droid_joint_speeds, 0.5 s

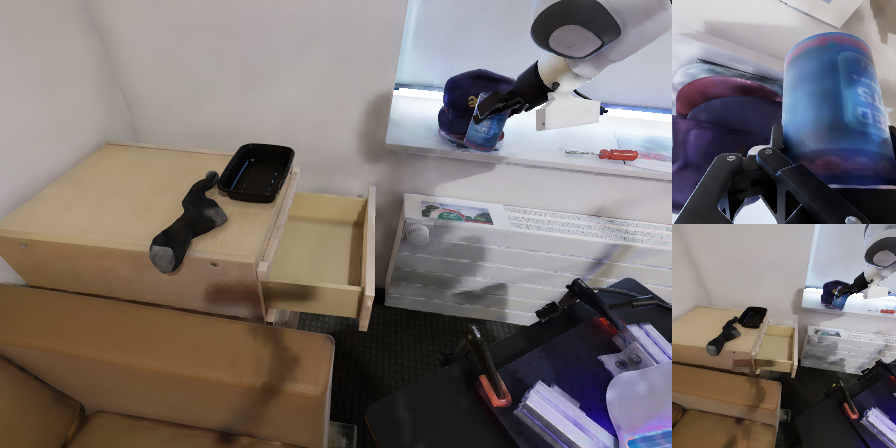R joints 8 18 -25 -130 112 166 -117, 566 -213 180, 63 -6 -78, 10 100 1, 73. Camera 67 422 480, 67 -34 -66, -42 -91 5

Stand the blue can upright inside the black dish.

[0.14, 0.01, 0.12, 0.03, 0.08, 0.06, -0.05, 0.63]
